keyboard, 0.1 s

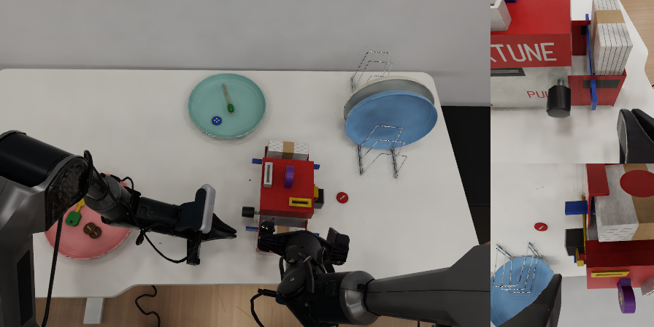R 117 691 207, 11 76 65, -98 0 18, 99. L -15 768 223, 85 53 -6, -8 0 -100, 3. Camera 854, 2 90 44, 100 -2 0

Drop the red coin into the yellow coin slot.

R> d8 r5 w10 k1 e2 j1 x42
